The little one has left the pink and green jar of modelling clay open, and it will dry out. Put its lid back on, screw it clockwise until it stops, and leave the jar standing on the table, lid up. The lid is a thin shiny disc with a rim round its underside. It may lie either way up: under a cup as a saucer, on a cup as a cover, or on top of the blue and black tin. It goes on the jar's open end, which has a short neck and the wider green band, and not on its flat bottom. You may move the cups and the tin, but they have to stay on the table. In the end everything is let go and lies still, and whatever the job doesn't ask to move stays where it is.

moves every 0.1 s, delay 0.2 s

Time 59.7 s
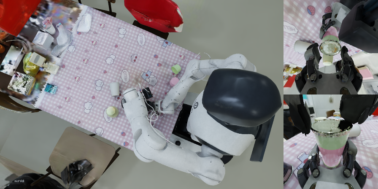C581 R489828287400501504504497600074e592786334 L496814284507600498541495409066e515697232

R502505501 L498503498
R502505502 L498503498
R502505502 L499503498
R502505501 L499503498
R502505501 L499503498
R502505501 L499503498
R502505502 L498503498
R502505502 L498503498
R502505501500500499522 L499503498499500501523
R502505501500500499522 L499503498499500501523
R502504501500500499520 L499503498499500501520
R499498501500500501505 L499501500500500500505
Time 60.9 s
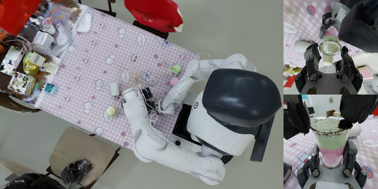C581 R489830287400503504504497600090e593787334 L496815284507600497541494409083e515697232

R499498501
R499497501
R499497500
R511490499500500498500 L499485500
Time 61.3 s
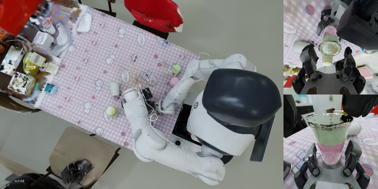C581 R490831287400503504504497600095e593787335 L496815284507600497541494409088e515696231

R521484499500500495500 L500473500
R523482497499499495500 L499469501
R512487498 L500482501
R509489499500500499505 L500485500e509484503
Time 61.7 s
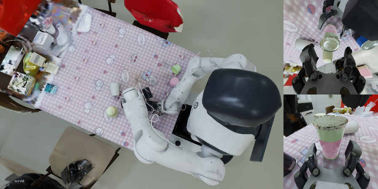C581 R496828287401510505504496600095e595786340 L495807284507600497541494409088e516692231

R510490501500500498505e509500508 L502485499e511483505
R510489499e520506505 L498484500
R509491501499501499500 L499488499
R508494501499501498500 L501491499
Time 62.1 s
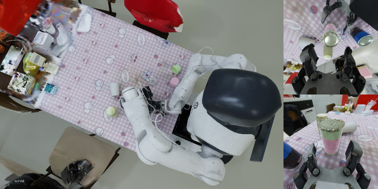C581 R500824286401512503503496600099e599786343 L495801284507600497541495409088e519687231

R506494501 L502492500e509489506
R505494501500500499500 L501492500e511488508
R505494501e516505498 L499492499
R505493501499501499500 L499492499
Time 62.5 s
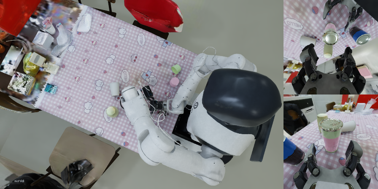C581 R503823286401516503503496600099e606788344 L496798284507600497541495409088e521684231

R503495501 L501495500
R500495501 L501498500e507495506
R499496501e505502498 Le506496506
R499496501e505502498
